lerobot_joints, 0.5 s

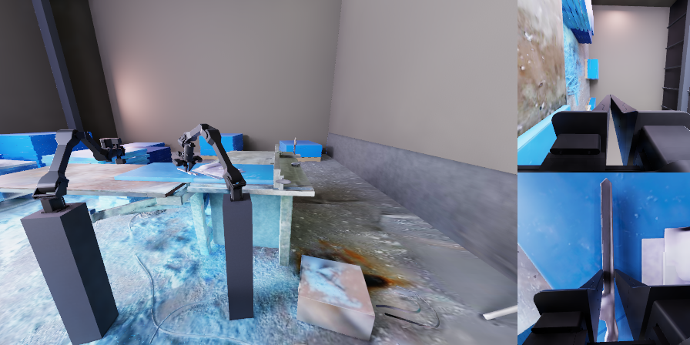R joints 38 130 110 -53 -2 -4, 399 -77 52, 22 22 -95, 68 -74 -1, 14. L joints 2 129 80 50 1 -90, 634 420 171, 100 2 2, -2 1 100, 0. Camera -842 -387 378, 95 -14 -28, -15 -99 0
{"right_j1.pos": 38.4, "right_j2.pos": 129.6, "right_j3.pos": 110.1, "right_j4.pos": -52.6, "right_j5.pos": -1.5, "right_j6.pos": -3.8, "right_grip.pos": 16, "left_j1.pos": 2.3, "left_j2.pos": 129.0, "left_j3.pos": 80.4, "left_j4.pos": 50.0, "left_j5.pos": 1.4, "left_j6.pos": -90.3, "left_grip.pos": 0}

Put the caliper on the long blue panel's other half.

{"right_j1.pos": 38.3, "right_j2.pos": 129.8, "right_j3.pos": 108.3, "right_j4.pos": -50.6, "right_j5.pos": -1.8, "right_j6.pos": -3.9, "right_grip.pos": 7, "left_j1.pos": 2.3, "left_j2.pos": 129.0, "left_j3.pos": 80.4, "left_j4.pos": 50.0, "left_j5.pos": 1.4, "left_j6.pos": -90.3, "left_grip.pos": 0}
